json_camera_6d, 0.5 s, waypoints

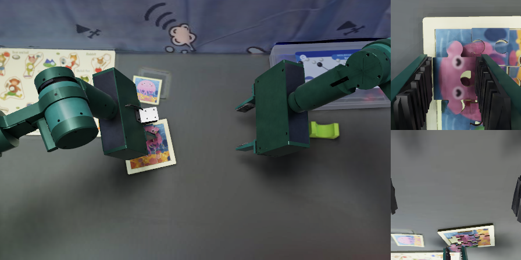R 101 -5 679, -41 25 88, -3 96 -29, 80. L -104 -2 707, 27 20 94, 21 94 -26, 28. Camera 714, 0 -28 -96
{"right": {"position": [0.101, -0.005, 0.679], "rotation": [0.914, 0.140, 0.382, -0.027, 0.958, -0.286], "gripper": 0.080}, "left": {"position": [-0.104, -0.002, 0.707], "rotation": [0.939, -0.273, -0.209, 0.215, 0.941, -0.263], "gripper": 0.028}}

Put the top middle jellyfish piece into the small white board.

{"right": {"position": [0.101, -0.005, 0.679], "rotation": [0.914, 0.139, 0.382, -0.027, 0.958, -0.286], "gripper": 0.080}, "left": {"position": [-0.114, 0.002, 0.715], "rotation": [0.939, -0.275, -0.207, 0.218, 0.940, -0.263], "gripper": 0.024}}
